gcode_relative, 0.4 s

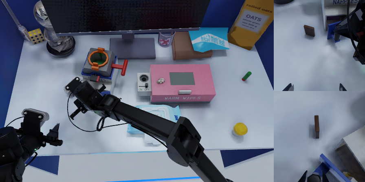R 383 202 80, 50 50 -71, 71 -71 0, 17. L 260 293 142, 77 -24 -59, -30 -95 0, 55. Camera 7 20 851, 46 -5 -89, -6 -100 2

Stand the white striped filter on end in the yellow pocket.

T1 G91 G1 X11.4 Y2.4 Z0.0 A0.1 B0.0 C-0.3 S2.1
T2 G91 G1 X-0.9 Y-0.2 Z-1.1 A0.0 B0.0 C0.0 S55.8
